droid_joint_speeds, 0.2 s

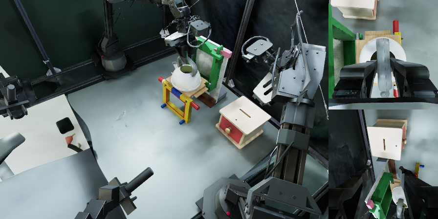R joints -53 -39 13 1 89 -52, 177 -334 353, 36 28 -89, -93 5 -36, 45. L joints 20 11 -22 -6 78 13, 146 4 282, 2 -40 -92, -99 -11 2, 19. Camera -311 -529 794, 35 55 -76, 84 -55 -1

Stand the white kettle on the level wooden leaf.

[-0.04, 0.01, -0.01, 0.02, 0.01, -0.02, 0.25, 0.01, -0.01, 0.01, -0.01, -0.02, 0.02, 1.00]
